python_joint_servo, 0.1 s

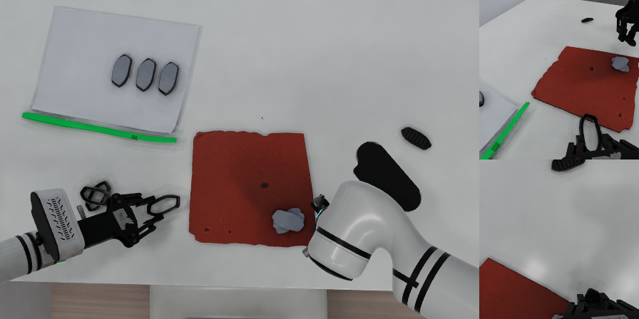R joints 42 78 -150 -97 62 65 113, 252 -233 48, 0 0 -100, -76 -65 0, 21. L joints -33 -78 -7 -95 46 7 82, 260 79 50, 30 -60 -74, -89 -46 1, 29. Camera 282 -191 843, 9 14 -99, 3 -99 -14
right.servo_j([0.740, 1.360, -2.622, -1.701, 1.079, 1.140, 1.977])
right.gripper.move(0.021)
left.servo_j([-0.581, -1.359, -0.118, -1.651, 0.800, 0.127, 1.424])
left.gripper.move(0.029)

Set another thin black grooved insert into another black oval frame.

right.servo_j([0.827, 1.442, -2.596, -1.638, 1.106, 1.190, 2.034])
right.gripper.move(0.016)
left.servo_j([-0.735, -1.451, -0.022, -1.640, 0.672, 0.260, 1.413])
left.gripper.move(0.019)
